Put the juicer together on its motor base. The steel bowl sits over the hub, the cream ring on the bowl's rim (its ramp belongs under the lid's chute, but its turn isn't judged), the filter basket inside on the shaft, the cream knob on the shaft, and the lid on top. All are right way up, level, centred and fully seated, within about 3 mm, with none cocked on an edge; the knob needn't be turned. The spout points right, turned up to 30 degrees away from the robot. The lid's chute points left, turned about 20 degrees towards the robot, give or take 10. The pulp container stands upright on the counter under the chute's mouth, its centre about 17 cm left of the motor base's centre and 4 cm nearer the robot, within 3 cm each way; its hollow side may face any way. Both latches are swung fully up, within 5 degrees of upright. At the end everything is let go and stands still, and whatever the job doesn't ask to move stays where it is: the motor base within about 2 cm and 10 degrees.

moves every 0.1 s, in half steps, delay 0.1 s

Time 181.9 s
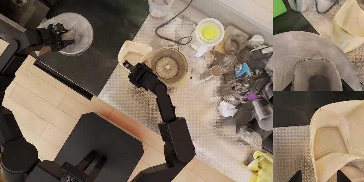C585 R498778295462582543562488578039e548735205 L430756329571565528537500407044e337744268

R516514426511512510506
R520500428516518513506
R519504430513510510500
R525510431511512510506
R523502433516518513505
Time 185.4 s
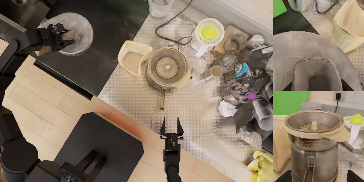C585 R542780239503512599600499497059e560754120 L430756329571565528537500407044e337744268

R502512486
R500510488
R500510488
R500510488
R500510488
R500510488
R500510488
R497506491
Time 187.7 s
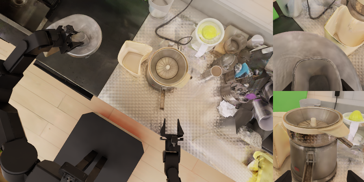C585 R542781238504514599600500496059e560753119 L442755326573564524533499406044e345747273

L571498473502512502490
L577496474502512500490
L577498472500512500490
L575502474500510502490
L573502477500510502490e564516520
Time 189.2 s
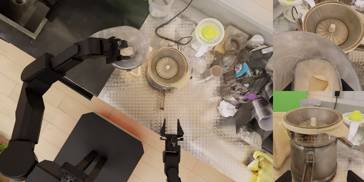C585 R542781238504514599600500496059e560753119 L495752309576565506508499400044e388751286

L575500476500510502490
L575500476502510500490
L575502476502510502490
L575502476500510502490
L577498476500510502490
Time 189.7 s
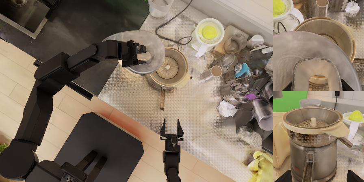C585 R542781238504514599600500496059e560753119 L512751304577564499499499400044e404748286

L575504476502508502490
L577510476502508502490
L573514473501510504490
L560528479501506504490
L545534485
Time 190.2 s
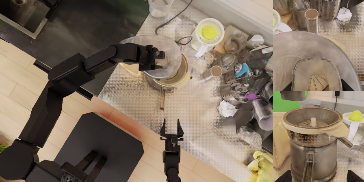C585 R542781238504514599600500496059e560753119 L530752298577564493492499400044e420743284

L528540488501502504490
L524538488
L523532485
L517530481500504502490
L513530484
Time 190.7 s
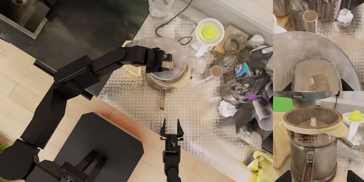C585 R542781238504514599600500496059e560753119 L536757297576564493491500400044e426743282

L508532487
L508534487
L508534485
L511532484
L509526483
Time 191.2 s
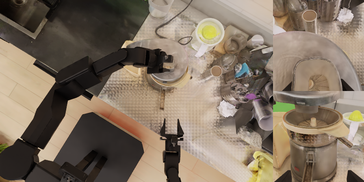C585 R542781238504514599600500496059e560753119 L538760297577564493491500400044e427744281

L505522485
L504516486
L504516486
L504516486
L504516486
L504516486
L504516486
L504512486
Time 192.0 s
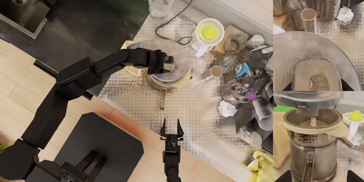C585 R542781238504514599600500496059e560753119 L538762296576564493491499400044e428744281

L504506490
L501498494
hold
L500496498
L501496496
hold
L500496498
L501496496
hold
L500496498
L500496498
L507502493502504500490
L514508490502506500490
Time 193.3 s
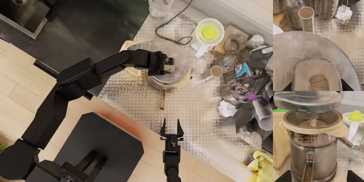C585 R542781238504514599600500496059e560753119 L539764295576565492490499401044e428745280

L518512489502506500490
L518510491504504501490
L508510499
L504510503
L499510504
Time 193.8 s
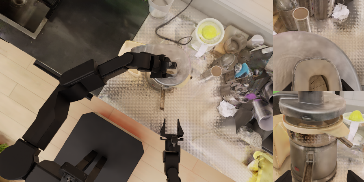C585 R542781238504514599600500496059e560753119 L542767292575565490486501401044e431745279

L500514502
L500518500
L498522500
L498516500
L500508500
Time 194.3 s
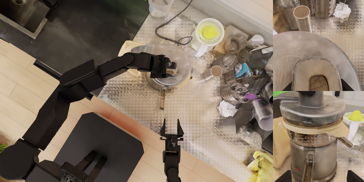C585 R542781238504514599600500496059e560753119 L542770292575565490486501401044e431746279

hold
hold
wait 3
L502504500
L502508500
L500510498
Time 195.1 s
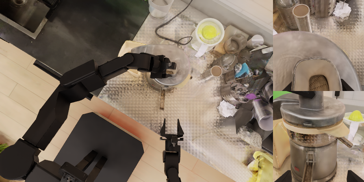C585 R542781238504514599600500496059e560753119 L542771293575565490486501401044e431746279

L500514498
L498518498
L498522498
L498522498
L498522500
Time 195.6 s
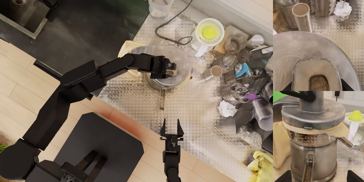C585 R542781238504514599600500496059e560753119 L542773292575565490486502401044e431747279

L498518500
L498518500
L496518499
L496518499
L496518499
L496518499
L496518499
L496518499
L496518499
L498514500
L498510500
L498510498
L498508498
L498508498
L498510498
L498510498
L498510500
L498510498
L498508498
L498508498
L498510500
L496508497
L495504495
L495506495
L493508495
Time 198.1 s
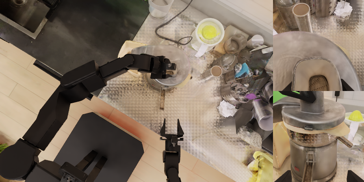C585 R542781238504514599600500496059e560753119 L542775292575565491486501401044e431747278

L494496497
L494500497
L496500497
L496498497
L496496497
L496498497
L496496497
L496496497
L496496497
L496496497
L496496497
L496496497
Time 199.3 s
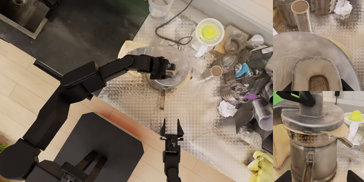C585 R542781238504514599600500496059e560753119 L542776292575565491487501401044e431749278

L498498498
hold
hold
L498498500500500500523
L498498500500500500523
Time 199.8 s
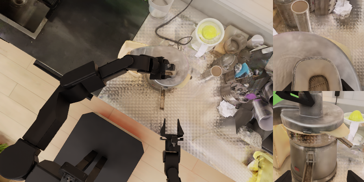C585 R542781238504514599600500496059e560753119 L542776292575565490486501401044e430749278

L500500498500500500521
L499506506
L496506510
L496506510
L496508510
L488492510
L480474511
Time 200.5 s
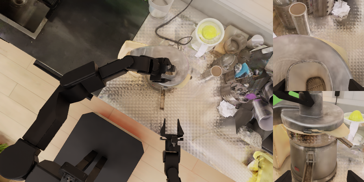C585 R542781238504514599600500496059e560753119 L542775290575565490485502401065e430749279

L473460514
L471454518
L467446519
L463438518
L448422522
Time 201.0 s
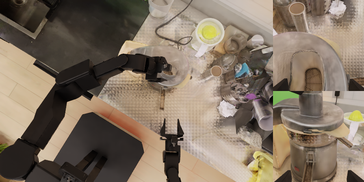C585 R542781238504514599600500496059e560753119 L536767290574566489484501401065e424748281

L433408524
L429404525
L433406524503498494500
L451428516
L463446516
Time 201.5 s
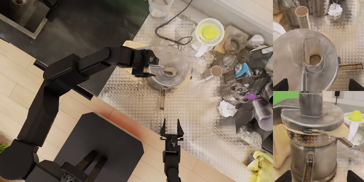C585 R542781238504514599600500496059e560753119 L521747293575565489484502401065e413744286

L480472513
L490486513
L496496514
L496496514
L496498514
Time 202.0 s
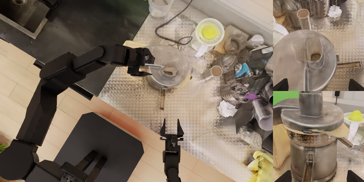C585 R542781238504514599600500496059e560753119 L518743293576564489484503401065e410742287

L496498514
L496496514
L496498514
L496498514
L496498514
L496498514
L496498514
L496498514
L496496510
L497496506
L499498506
L499500504
L499500504
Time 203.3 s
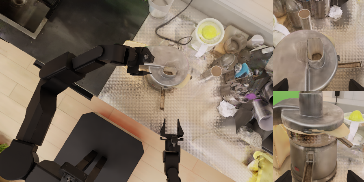C585 R542781238504514599600500496059e560754119 L517742294576564490485502401065e410742287

L499500504
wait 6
R494524499498502500489
R486548498494502501489
R472572496491502503473
R468582499491504505480
R470588499489504504490
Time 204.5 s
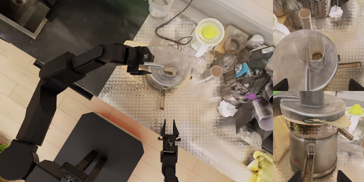C585 R540788237506517598600499494032e559757120 L517742294576564490485502401065e410742287

R476586500489504502485
R480588501489504502484
R480588501491504503491
R486562502493502503500e479542507
R489566504e477542506
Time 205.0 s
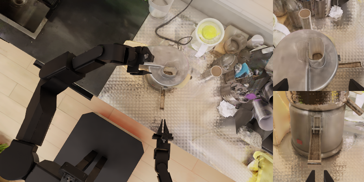C585 R535806236508524597600499491009e555767123 L517742294576564490485502401065e410742287

R499570508
R503586509
R499568504496504501500
R499566518494504501500
R496564536
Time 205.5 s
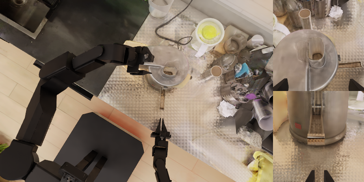C585 R534820237509525596600500490009e551775126 L517742294576564490485502401065e410742287

R498562540
R507530558
R513508573
R507496570
R502476551
